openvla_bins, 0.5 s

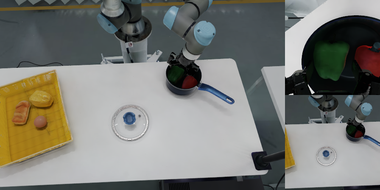R 174 -116 971, -15 36 92, 87 49 -5, 74. Camera 895, -1 -44 -90

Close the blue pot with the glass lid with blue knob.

94 147 79 126 132 126 215
